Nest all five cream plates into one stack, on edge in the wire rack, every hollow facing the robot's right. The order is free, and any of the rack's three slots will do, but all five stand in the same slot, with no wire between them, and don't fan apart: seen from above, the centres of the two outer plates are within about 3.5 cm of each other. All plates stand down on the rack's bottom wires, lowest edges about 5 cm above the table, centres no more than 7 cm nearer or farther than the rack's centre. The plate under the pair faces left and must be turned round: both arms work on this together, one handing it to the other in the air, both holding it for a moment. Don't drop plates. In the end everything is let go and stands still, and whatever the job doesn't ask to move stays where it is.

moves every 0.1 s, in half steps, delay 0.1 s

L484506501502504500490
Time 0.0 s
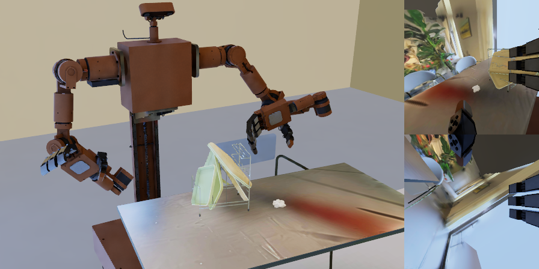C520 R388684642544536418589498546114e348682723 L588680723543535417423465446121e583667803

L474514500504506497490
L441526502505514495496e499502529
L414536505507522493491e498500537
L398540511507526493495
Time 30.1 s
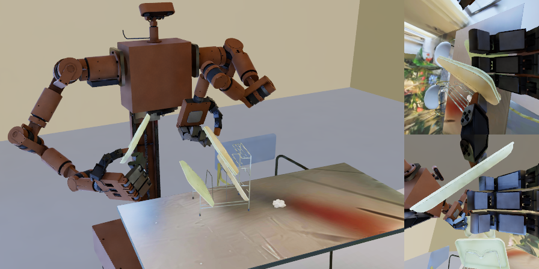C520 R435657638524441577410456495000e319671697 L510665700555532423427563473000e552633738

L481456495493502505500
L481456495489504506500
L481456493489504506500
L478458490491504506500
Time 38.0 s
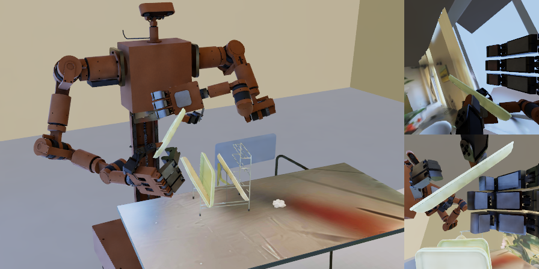C520 R467650632531441575411455501000e348680697 L474630669509486401415447500052e555658757

hold
hold
L501506494498500502500
L502510486497498505500
L501520469493496507500
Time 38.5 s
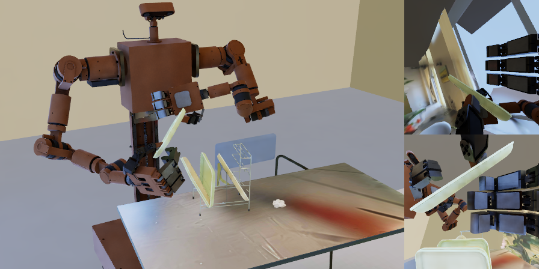C520 R467650632531441575411455501000e348680697 L474630668509485402416446501052e554658757

L502528455492496510500
L500526455495498507494
L495518460499500504494
L492510465500500502495
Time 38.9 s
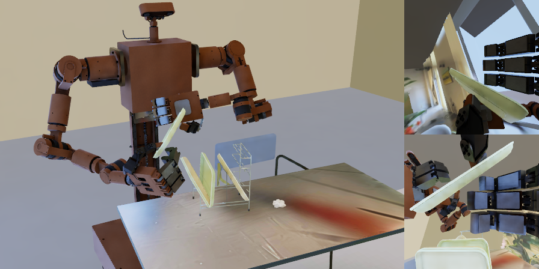C520 R467650632531441575411455501000e348680697 L474635660511481402419442502046e551660758

L492508467500500500492
L494506475
L495504485
L499500492500500500464
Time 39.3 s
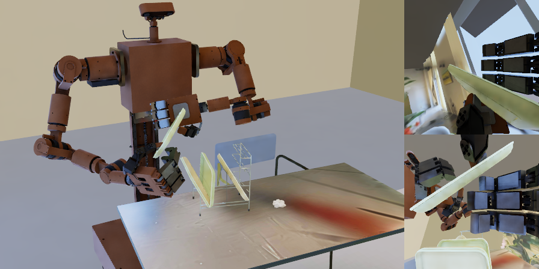C520 R467650632531441575411455501000e348680697 L473637654511481403419441502038e548658755

L500500498500500500463
hold
hold
hold
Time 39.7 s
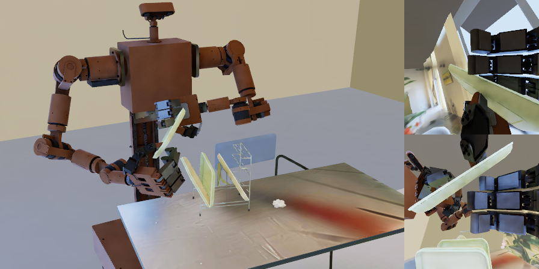C520 R467650632530441575411455501000e348680697 L473637653512481403419441502000e548657754

hold
hold
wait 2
R500500500500500500514
R498500500500500500508
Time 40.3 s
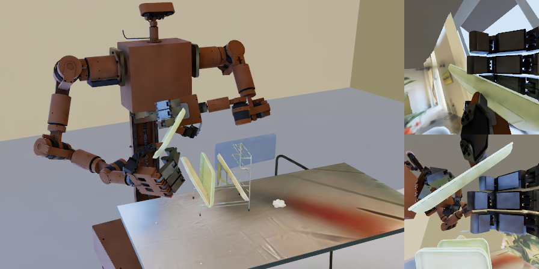C520 R467650632530441575411455501004e348680697 L473637653512481403419441502000e548657754

R498500500500500500516
R498500500502500500515
R496498501500500500523
R492496501500500500516
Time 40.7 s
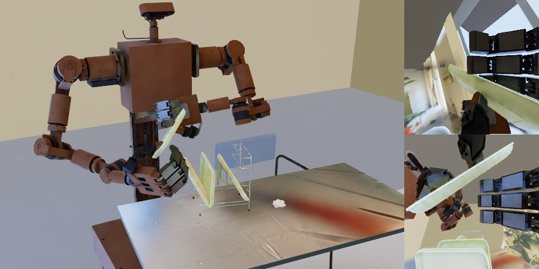C520 R466649632530441575411455501032e348680697 L473637653512481403419441502000e548657754

R482508487500500500517
R473520474500500500511
R466542455500500502507 L498506502510502496500
R462554444 L495514507517504495500
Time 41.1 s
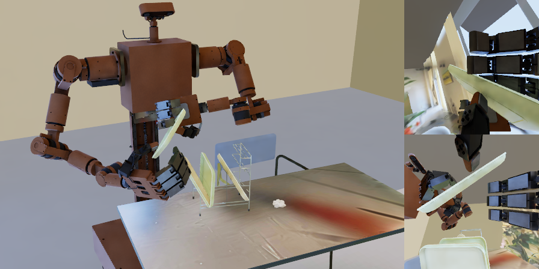C520 R462652628530441575411455501056e344679694 L473637653512482402419442501000e548657754

R422544448 L491530518532504486500
R386526461498502498500 L490546526547506480500
R375520467 L491548532552504475500e513444455
R380520472 L494548538554502472500e504440455
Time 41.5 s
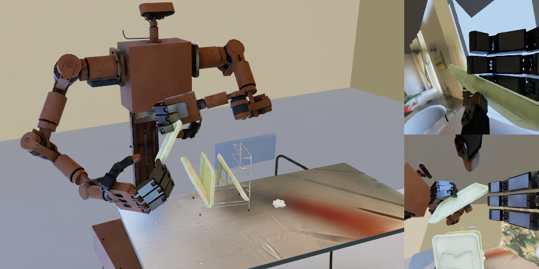C520 R445659618530441575410456501058e335674686 L471645657509510401413453488000e549650748

R413516480500498502500 L497546541551498469500
R445510487 L500544545551494467500
R475506494 L510548537538494473500
R491502497 L521554527523496482500
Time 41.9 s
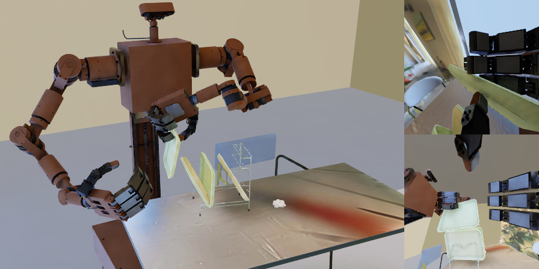C520 R429663615530441575411455500057e324670684 L471655666517543411406480472000e548640741

L542540519512498488500
L558522516504500489500
L563508513504500487500
L561500512504500485500
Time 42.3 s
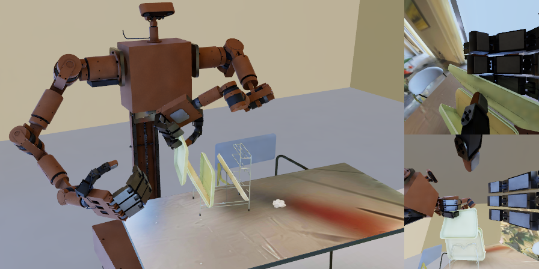C520 R428663615530441575411455501057e324669684 L480663670523549416405492470000e551639741

L557498511503500483500
L555498511503500483500
L540498507502500487500
L527498503501500494500
